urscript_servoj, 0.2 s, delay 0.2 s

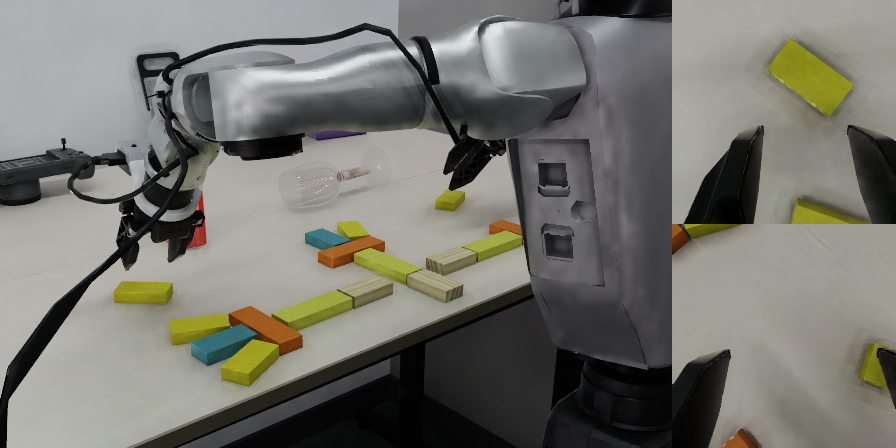R joints -50 -62 32 10 36 47 46, 347 -183 69, 39 47 -79, 75 -66 -3, 75. L joints -65 78 -61 13 -93 47 9, 346 278 65, 54 -3 -84, -11 -99 -3, 43. Camera -393 630 386, 73 -60 -34, -63 -77 0
servoj([-0.8809, -1.0894, 0.5660, 0.1714, 0.6235, 0.8166, 0.8041]) # right
rq_move(22) # right
servoj([-1.1335, 1.3623, -1.0718, 0.2354, -1.6307, 0.8166, 0.1494]) # left
rq_move(122) # left

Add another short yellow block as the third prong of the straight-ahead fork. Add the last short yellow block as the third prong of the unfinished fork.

servoj([-1.0357, -0.9659, 0.5901, 0.5315, 0.5598, 0.8559, 0.7511]) # right
rq_move(19) # right
servoj([-0.9567, 1.0211, -0.7233, 0.2623, -1.9043, 0.5131, 1.0551]) # left
rq_move(120) # left
